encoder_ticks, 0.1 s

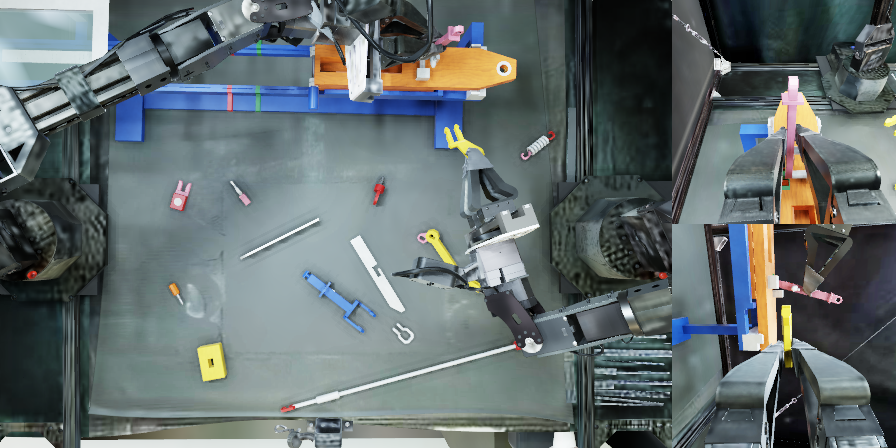R joints 24 -10 44 -78 90 39, 99 -178 245, 94 30 -16, 17 -1 99, 5. L joints 31 23 -10 -80 30 85, 235 -133 256, -2 -96 -29, -100 0 5, 5. Camera 10 -13 839, 2 0 -100, 0 -100 0
2320,1938,2553,1155,3078,2497,5,2400,2306,1934,1141,2386,3014,5

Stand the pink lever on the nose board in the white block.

2320,1938,2553,1155,3078,2497,0,2388,2294,1952,1128,2375,3028,0
